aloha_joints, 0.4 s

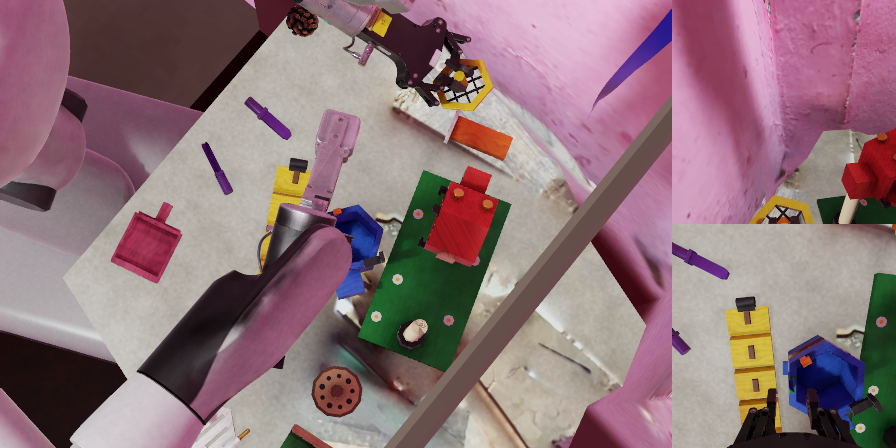R joints 85 28 -100 -96 45 56 38, 376 -4 87, 0 25 -97, 100 2 0, 29. L joints -3 47 24 -123 -56 30 34, 484 208 173, 90 -14 -41, -16 -99 -2, 13. Camera 459 -202 1343, -5 17 -98, 96 29 0
[-0.051, 0.817, 0.422, -2.148, -0.980, 0.526, 0.601, 0.18, 1.487, 0.491, -1.753, -1.669, 0.784, 0.974, 0.665, 0.42]

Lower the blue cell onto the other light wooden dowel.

[-0.051, 0.817, 0.422, -2.148, -0.979, 0.526, 0.601, 0.00, 1.467, 0.462, -1.774, -1.633, 0.774, 0.952, 0.654, 0.44]
